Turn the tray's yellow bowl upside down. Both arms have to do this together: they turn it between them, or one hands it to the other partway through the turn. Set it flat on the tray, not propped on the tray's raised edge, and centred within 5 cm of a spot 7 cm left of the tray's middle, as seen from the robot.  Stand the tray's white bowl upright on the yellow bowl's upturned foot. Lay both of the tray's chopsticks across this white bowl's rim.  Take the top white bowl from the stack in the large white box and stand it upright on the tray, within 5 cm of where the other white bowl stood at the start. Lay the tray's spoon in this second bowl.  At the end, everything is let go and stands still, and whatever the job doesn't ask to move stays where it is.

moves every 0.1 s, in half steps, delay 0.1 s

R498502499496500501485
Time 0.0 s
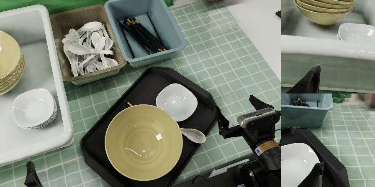C563 R567651322476533592596490528100 L421649273468526591594495534100

R494502498491498503485
R487506494477496505492
R480506491468496508500
R471506486458494511500
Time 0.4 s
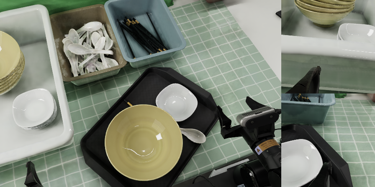C563 R566652321475541588595495530085 L421649273468526591594495534100

R463506484453492514500
R456504481451488513500
R450502479450486511500
R446502480449486513500
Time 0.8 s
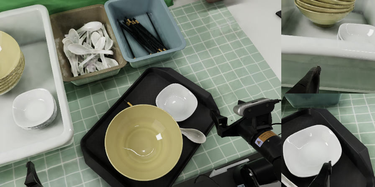C563 R561653318468558575594508534085 L421649273468526591594495534100

R444504479451486515500
R440506478450486517500
R436506477452484518500
R435504479456482517500
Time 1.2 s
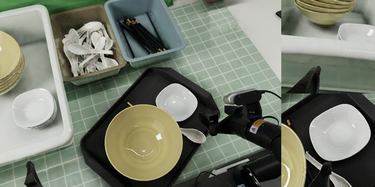C563 R550654314456574551589528535085 L421649273468526591594495534100

R442502483461484516500
R451500488468488513500
R459498491475490511500
R466496493480492508500
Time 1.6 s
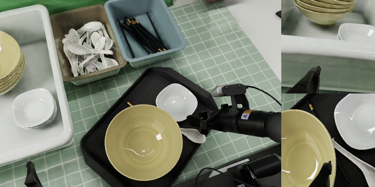C563 R542655312448579533584542534085 L421649273468526591594495534100

R471496492482492509500
R475496492485492508500
R475496492485492506500
R482496496490496505500
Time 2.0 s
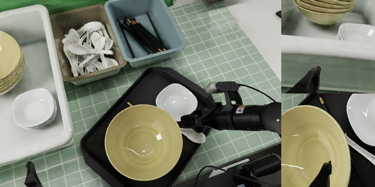C563 R538655311444579525582548532085 L421649273468526591594495534100

R484496497490496505500
R480496496490496505500
R483496494490494505500
R488496498494496504500
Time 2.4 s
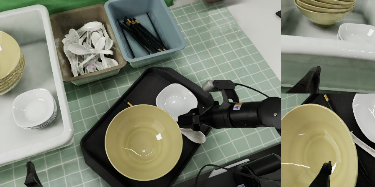C563 R536655311442579521580551531085 L421649273468526591594495534100

R492498497
R494498498
hold
hold
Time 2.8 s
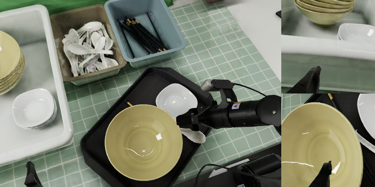C563 R536654310441578519579552531085 L421649273468526591594495534100

R492510499498498499460
R488520498500498500460
R477540499500498500461
R473554498502500501480
